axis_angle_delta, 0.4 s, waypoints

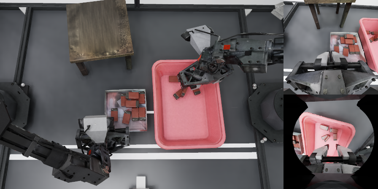R 78 -182 92, -2 2 -100, 29 -96 -2, 29. L -31 110 54, 75 4 -66, 5 -100 1, 2. Camera -172 0 795, 29 -1 -96, 0 -100 1

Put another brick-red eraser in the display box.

right position: 0.2 -1.4 -0.8; rotation: -0.70 0.01 0.71 0.7; gripper: 2.9
left position: 0.0 0.0 0.0; rotation: -0.19 -0.16 -0.97 0.1; gripper: 0.0
